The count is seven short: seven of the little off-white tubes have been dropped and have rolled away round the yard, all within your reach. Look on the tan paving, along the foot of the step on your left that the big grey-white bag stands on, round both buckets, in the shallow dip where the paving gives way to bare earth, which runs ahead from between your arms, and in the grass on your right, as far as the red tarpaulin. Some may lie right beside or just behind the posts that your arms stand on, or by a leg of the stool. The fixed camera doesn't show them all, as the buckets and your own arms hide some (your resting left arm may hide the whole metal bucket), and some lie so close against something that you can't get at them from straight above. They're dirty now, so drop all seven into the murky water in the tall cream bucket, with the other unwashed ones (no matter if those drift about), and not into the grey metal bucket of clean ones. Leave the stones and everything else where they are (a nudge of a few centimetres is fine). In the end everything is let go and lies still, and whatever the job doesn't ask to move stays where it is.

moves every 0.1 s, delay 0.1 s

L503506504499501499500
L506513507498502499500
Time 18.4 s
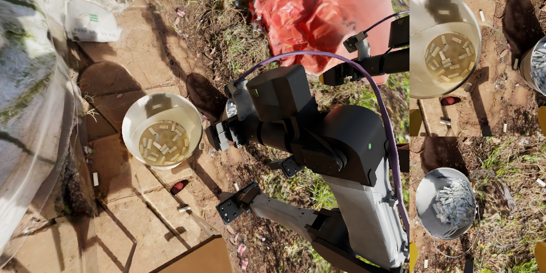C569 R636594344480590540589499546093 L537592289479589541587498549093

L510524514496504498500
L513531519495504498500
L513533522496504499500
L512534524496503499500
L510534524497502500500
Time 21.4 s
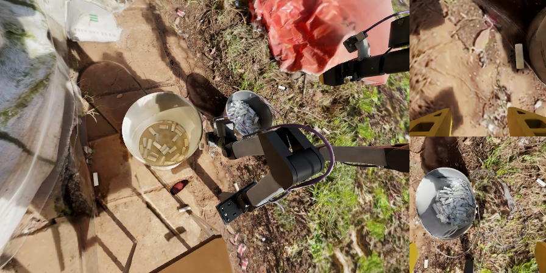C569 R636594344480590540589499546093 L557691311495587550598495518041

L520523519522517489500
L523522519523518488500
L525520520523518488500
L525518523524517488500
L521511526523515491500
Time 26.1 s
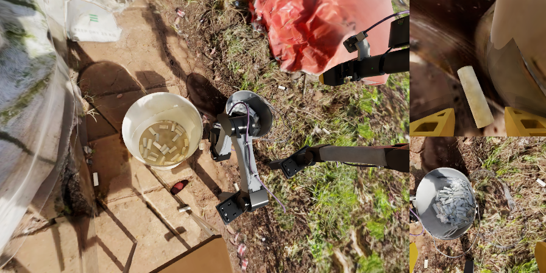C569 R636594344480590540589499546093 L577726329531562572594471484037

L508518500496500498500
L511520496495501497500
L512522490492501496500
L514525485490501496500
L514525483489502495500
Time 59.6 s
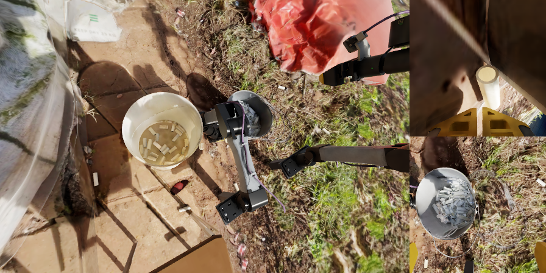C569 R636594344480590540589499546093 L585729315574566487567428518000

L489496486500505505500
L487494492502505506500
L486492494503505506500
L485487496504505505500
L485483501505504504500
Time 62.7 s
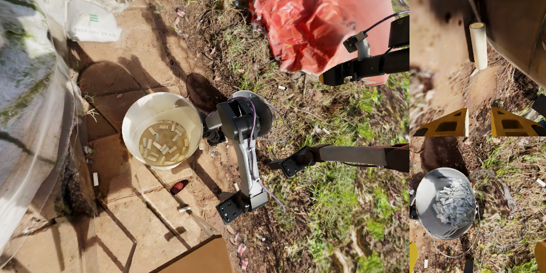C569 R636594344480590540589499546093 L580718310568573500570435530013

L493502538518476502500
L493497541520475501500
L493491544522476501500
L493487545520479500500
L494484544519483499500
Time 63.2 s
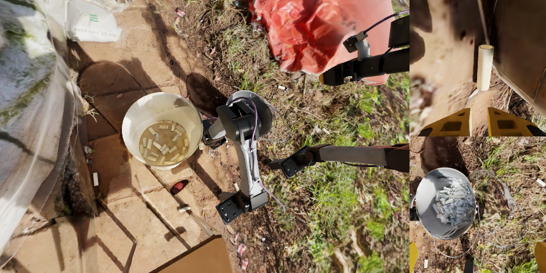C569 R636594344480590540589499546093 L581721312563574523562434542009

L497488541515488499500
L501494535510492499500
L504501531507496500500
L505507527505498501500
L504511523504499502500
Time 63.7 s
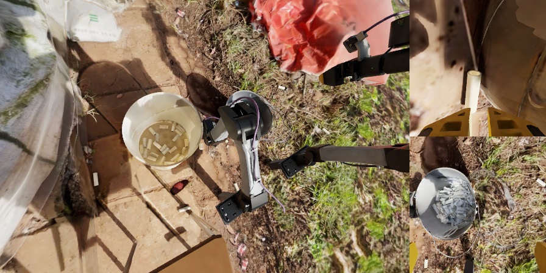C569 R636594344480590540589499546093 L581720320560572535557431545009

L503515515502499502500
L503518509
L503518507501499502500
L503517508501499503500
L503515508501499503500
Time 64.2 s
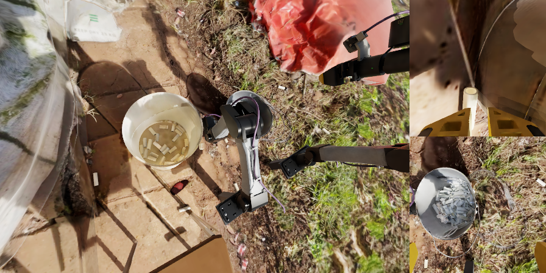C569 R636594344480590540589499546093 L582723323559573534558432545009

L502510509503499502500
L501507508504499501500
L500506507504499501500
L500506507504499501500
L500506507504499501500
L500506507504499501500
L500506507504499501500
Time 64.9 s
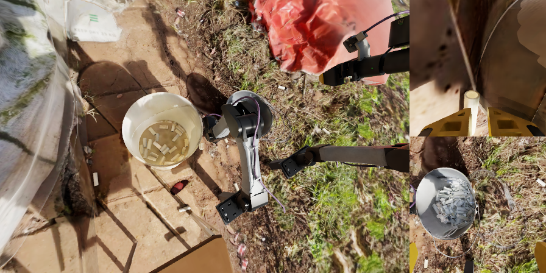C569 R636594344480590540589499546093 L582723324558574534559433545009

L500506507504499501500
L500504507503499501500
L500501507503499501500
L499499508503500501500
L499499507503500501500
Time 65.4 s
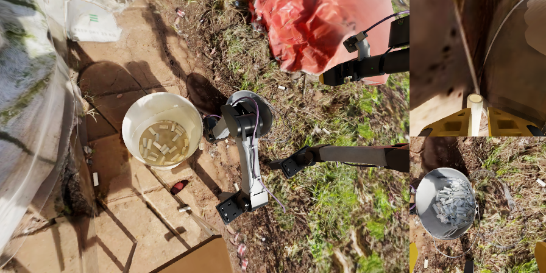C569 R636594344480590540589499546093 L583725324557574535559433546009

L499500506
L499500505
L499500506
L499500505
L499500505
L499500505
L499500505
L499500505
L499500505
L500500503
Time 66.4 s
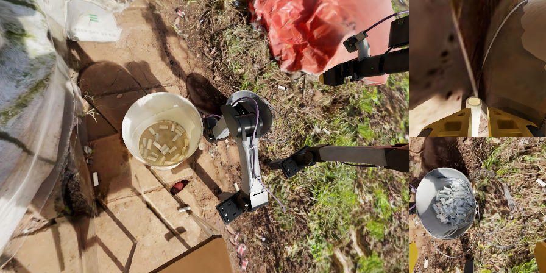C569 R636594344480590540589499546093 L582725325557574536559433545009

hold
hold
hold
hold
L501503504501500500500
L501506508
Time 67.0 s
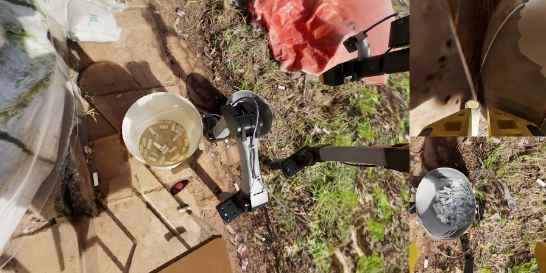C569 R636594344480590540589499546093 L582725326557574537559432544009

L501508510502500500500
L501508509
L503507507
L504506506
L505505505501501499500
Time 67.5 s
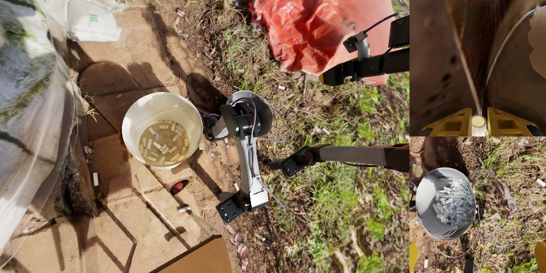C569 R636594344480590540589499546093 L582729328556574538560432544009

L506504504
L507504503
L509505502501503499500
L510505502501503499500
L511505500500503499500
L513505496499503498500
L515505491498504498500
L518506485497504497500
L520506478495504497500
L523506472493504496500
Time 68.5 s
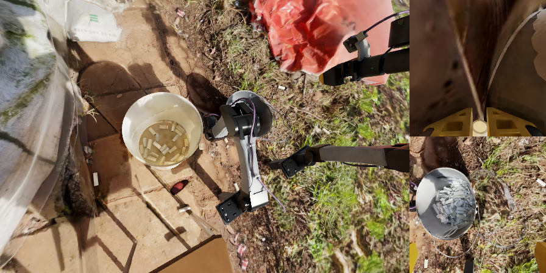C569 R636594344480590540589499546093 L582729329556574538560432543007

L525506466491505495500
L528506462489505493500
L530505459488505492500
L532505455487506491500
L533505452485506491500
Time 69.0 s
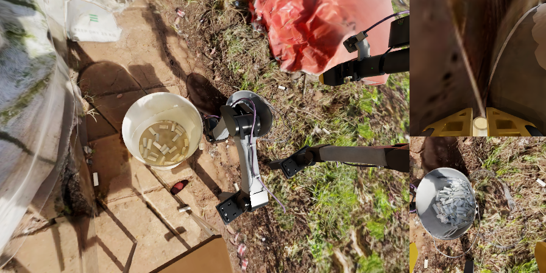C569 R636594344480590540589499546093 L583730327555574539561432541007

L534504451484506491500
L531504452484506492500
L500500500500500500500
hold
hold
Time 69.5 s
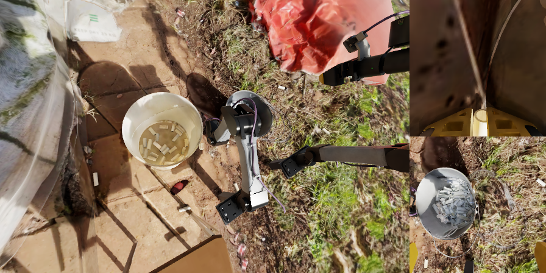C569 R636594344480590540589499546093 L586730323557573537560432542007

L501501498
L505501497499502500493
L508501497499503500493
L510501496499503500500
L509501494498503499500
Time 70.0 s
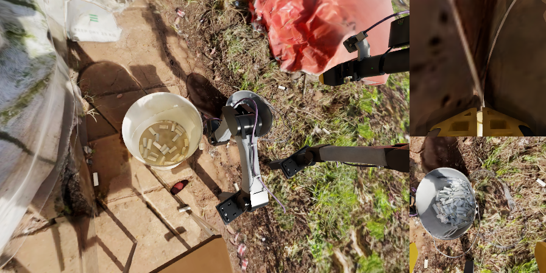C569 R636594344480590540589499546093 L587730323557574536561432541000

L511500490497503498500
L513500486496503497500
L515501479494503496500
L517502472492503495500
L518501469490503495500
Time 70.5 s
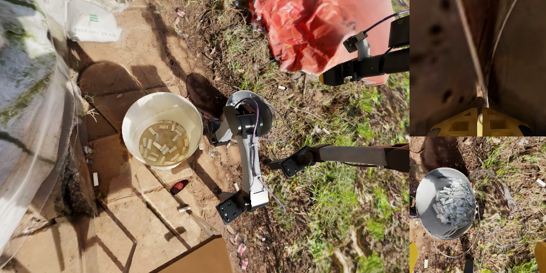C569 R636594344480590540589499546093 L588731321556575535562434542000

L518501466489503495500
L518502465489503495500
L516502464488503495500
L513503465487502496500
L512504463487502498500
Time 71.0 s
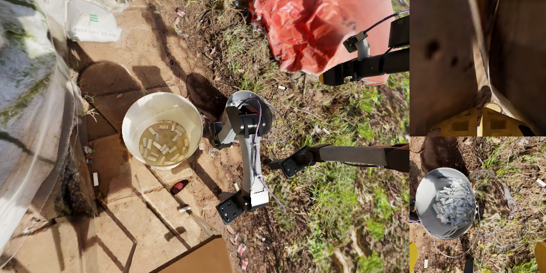C569 R636594344480590540589499546093 L592731315559575529562435543000

L513506459486503499500
L512508457485503501500
L510509458485503503500
L509511456484504504500
L509512454484504505500
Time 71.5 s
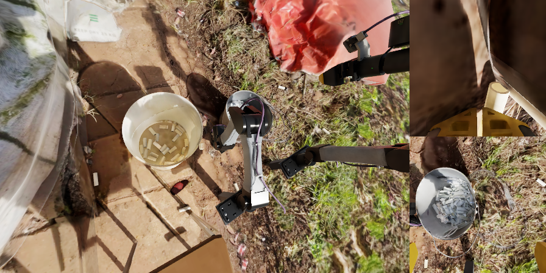C569 R636594344480590540589499546093 L597731310562575523563435543000

L507513454484504506500
L504511456484503507500
L500509458485502507500
L499500467488502507500
L497492477491502507500
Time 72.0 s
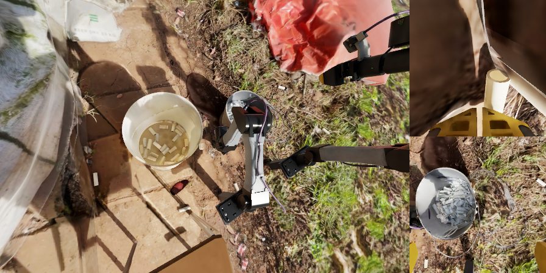C569 R636594344480590540589499546093 L599731307562576520564436543000

L495486481492501506515
L493481490495500505515
L494477491497500503527
L494477489497500502516
L496479488497501501523
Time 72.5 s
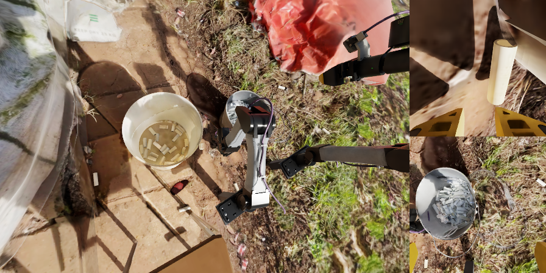C569 R636594344480590540589499546093 L599728302558580515568443546025

L497482489497501500515
L497485490497501500508
L496486490
L496486489
L496486491498502500500
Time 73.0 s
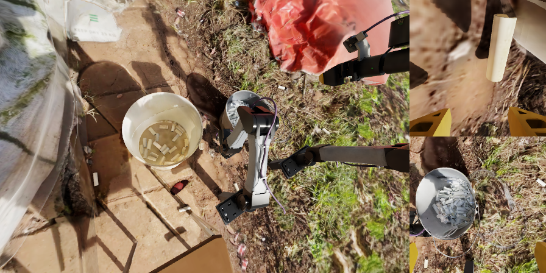C569 R636594344480590540589499546093 L599725298558581512568444548043

L496487494
L496488498
L496489499
L496489498
L496489499
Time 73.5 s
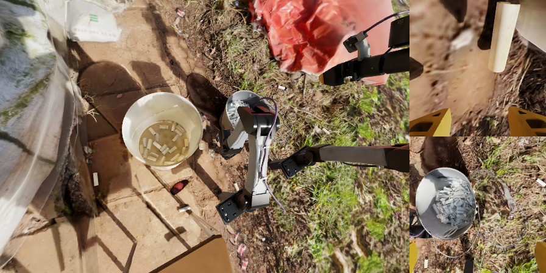C569 R636594344480590540589499546093 L599724296558581511568445548043

L496489499
L496489499
L496489499
L496489499
L496489499
L497491499
L499496498
L500499496
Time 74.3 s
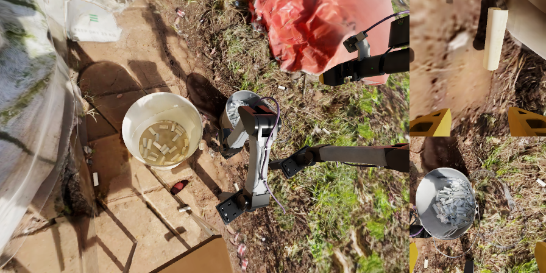C569 R636594344480590540589499546093 L598722297558581512569444547043

L500500496
L500500497
L500500498
L500500498
hold
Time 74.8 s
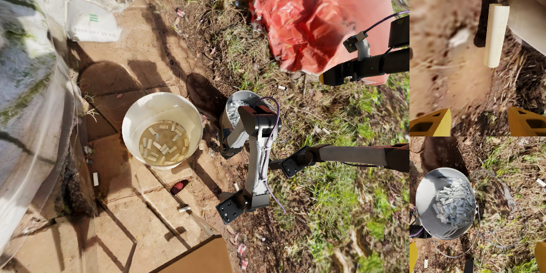C569 R636594344480590540589499546093 L598722296558581511569445547043

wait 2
L498491491
L496481483498500500500
L493465471497500500500
L491455465497501501500
L493449460499504502500
L495448457499507502500
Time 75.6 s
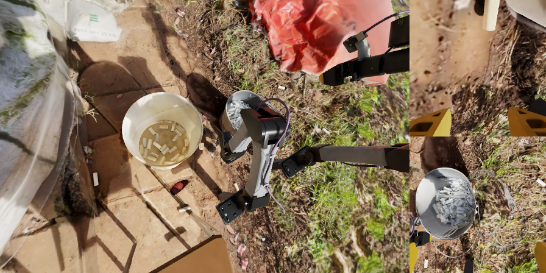C569 R636594344480590540589499546093 L595709287557581510568446549043

L501452460502514503500
L505455463503519503500
L509464469504523504500
L511470473504525504500
L513477476503526505500
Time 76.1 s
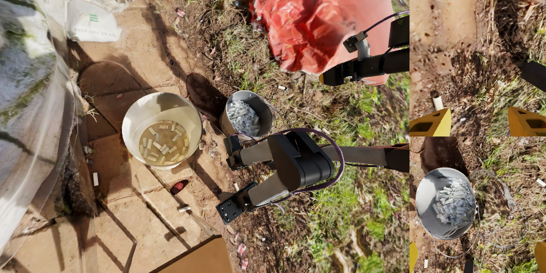C569 R636594344480590540589499546093 L595689277554583509578446531043

L514481478502526505500
L513483482503526505500
L513484485504525506500
L512483490505525506500
L512482495507525506500
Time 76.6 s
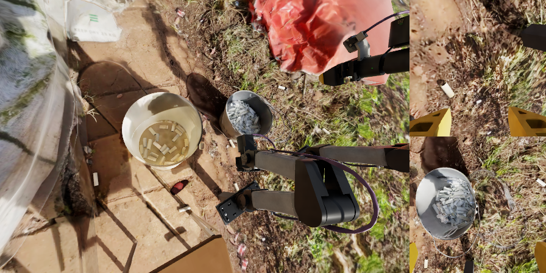C569 R636594344480590540589499546093 L600681271550587500587450499043

L512482497508525506500
L512483498509524506500
L512483497509524507500
L511483497509524507500
L511483497510524507500
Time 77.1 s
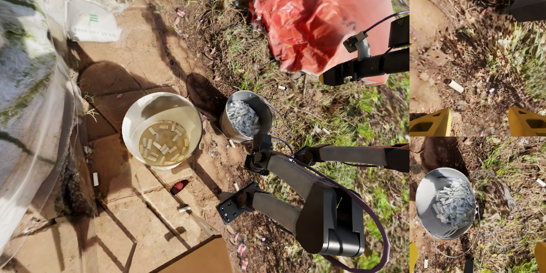C569 R636594344480590540589499546093 L606674269543590495584458465043

L511483497510524507500
L511483495510524507500
L512483495510523507500
L512485493510523506500
L512486492510523506500
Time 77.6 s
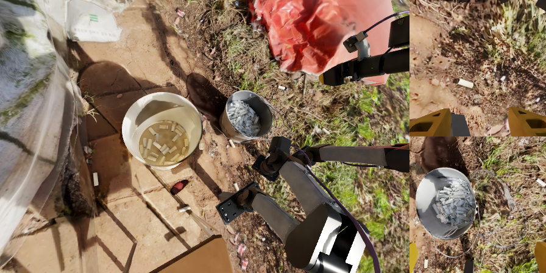C569 R636594344480590540589499546093 L610669265534594494570470435044

L513487491510523507500
L515487490511523507500
L517489486510523507500
L518491484509522507500
L518495481508521508500
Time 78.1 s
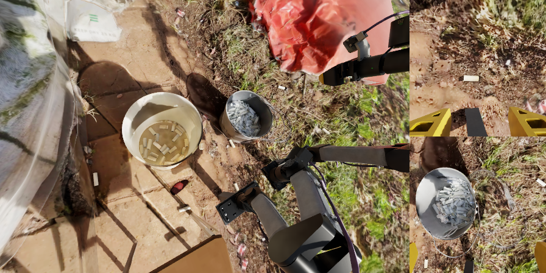C569 R636594344480590540589499546093 L616666256525597494545483412044

L519497480508519509500
L518502480507518510500
L518506481507516512500
L516511483507515512500
L518513485508514511500
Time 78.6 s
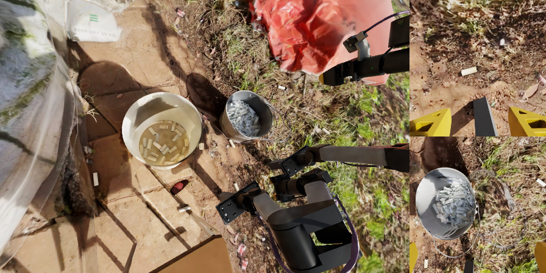C569 R636594344480590540589499546093 L620668244508599493512492401044

L519516488508514510500
L523518490509515509500
L524521492509516508500
L523523492509517507500
L521526492508518507505
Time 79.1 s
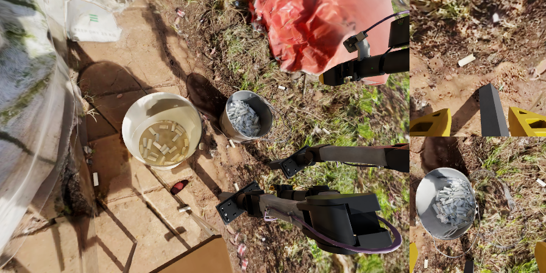C569 R636594344480590540589499546093 L621675236486599499487497401044

L519527492508519507505
L517528493508521506500
L514529493507522506500
L511530496506523507500
L509531497506524507500
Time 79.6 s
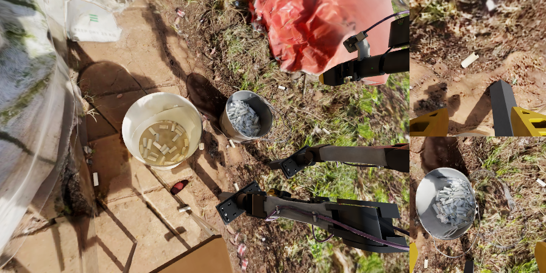C569 R636594344480590540589499546093 L622686232473596511462500408048

L506532499505525507500
L503532500504526507500
L499531503502527507500
L497530505501527506500
L495529508500528506500
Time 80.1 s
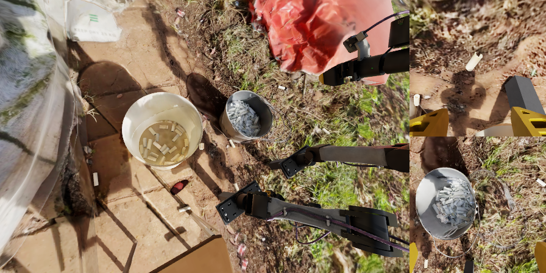C569 R636594344480590540589499546093 L620696232466591522437495423048

L490529509499528507500
L483530512498528509500
L480531514498528509500
L483529513498524508500
L487526512498520505500
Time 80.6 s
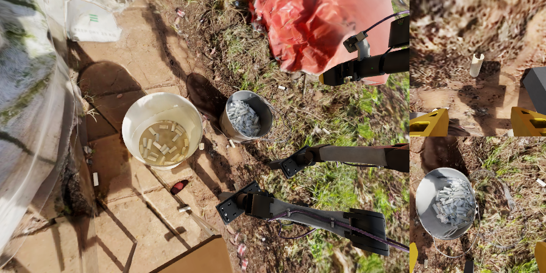C569 R636594344480590540589499546093 L614706235464589529417484446048

L492522510499515503500
L492519510500511502500
L492519510501507502500
L491518510502505501500
L489518510502504501500
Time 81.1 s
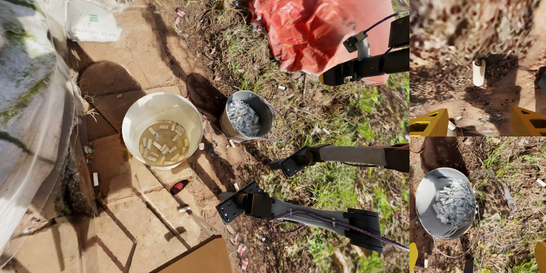C569 R636594344480590540589499546093 L612712237467589531411480460048

L489517509502503501500
L491513508503502502500
L492512508503501502500
L492512508503501501500
L492513508
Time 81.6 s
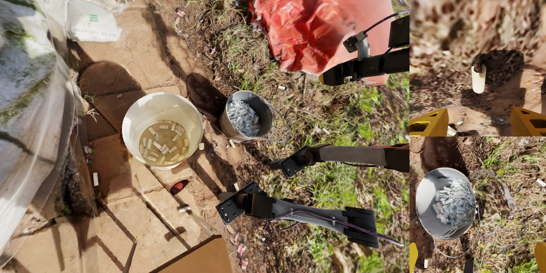C569 R636594344480590540589499546093 L610716238467589531410480461048

L493511507503501501500
L492511507503501502500
L492511507502501502500
L492510507502501502500
L494508506502501501500
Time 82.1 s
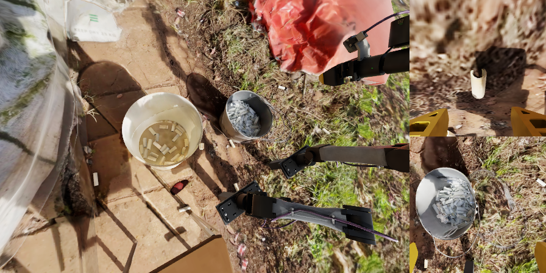C569 R636594344480590540589499546093 L609719240467589531410480461048

L495506505503501501500
L494506504503501502500
L493505504503501502500
L493505504503501502500
L493505504503501502500
L493505504503501502500
L493505504503501502500
L493505504503501502500
L493505504503501502500
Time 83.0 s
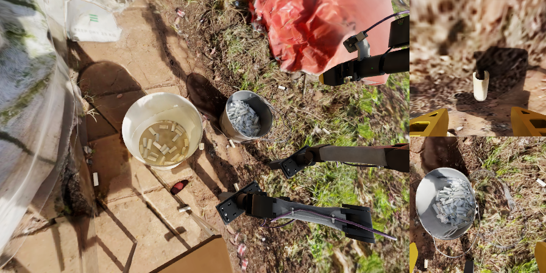C569 R636594344480590540589499546093 L609720240468589531410481461048

L495504504503501502500
L499502502
L502501501
hold
hold
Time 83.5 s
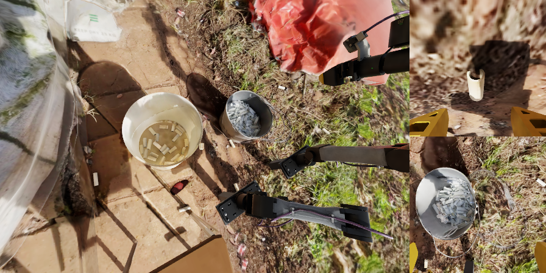C569 R636594344480590540589499546093 L607721241466588533410479462048

hold
L502502500
L503504501500500499500
L502507502
L501510504500501499500
L501512504
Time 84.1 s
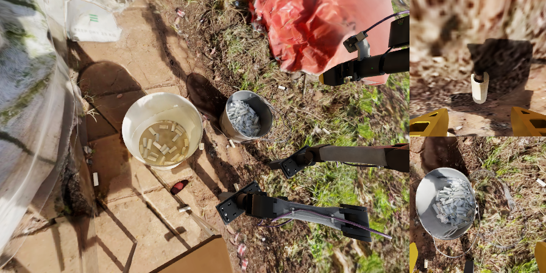C569 R636594344480590540589499546093 L608722241467588534410480462048

L501512505
L501512505
L501512505
L500511505
L499511505
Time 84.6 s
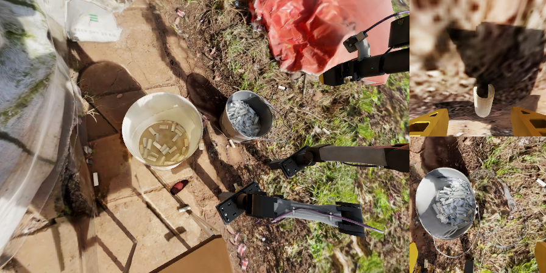C569 R636594344480590540589499546093 L607727243467588534410481462048

L499510504
L500510504
L500509504
L500509504
L500508503
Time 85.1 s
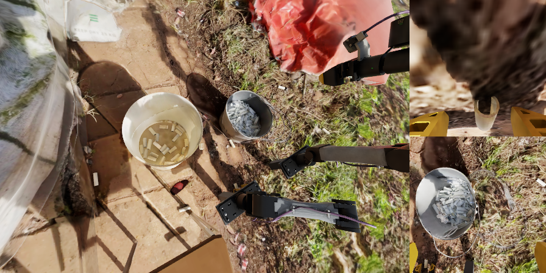C569 R636594344480590540589499546093 L606730244467588535409481462048

L500510501
L501509499497500498500
L502509497496499498500
L503509496495499498486
L503509495495498498486
